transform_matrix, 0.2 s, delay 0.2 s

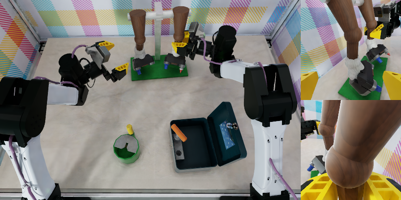R 568 -88 158, 35 94 2, 92 -34 20, 28. L 502 130 153, 60 -80 3, -78 -59 -22, 94. Camera 1 -3 701, 49 2 -87, 0 -100 -2
right matrix: -0.190 0.918 0.348 0.568 0.054 -0.344 0.937 -0.088 0.980 0.197 0.015 0.158; gripper: 0.028
left matrix: -0.191 -0.778 0.598 0.502 -0.110 -0.588 -0.801 0.130 0.975 -0.219 0.026 0.153; gripper: 0.094

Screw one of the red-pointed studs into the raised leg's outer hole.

right matrix: -0.254 0.893 0.370 0.579 0.071 -0.364 0.929 -0.099 0.964 0.263 0.029 0.166; gripper: 0.000
left matrix: -0.192 -0.777 0.599 0.503 -0.110 -0.589 -0.800 0.131 0.975 -0.220 0.027 0.152
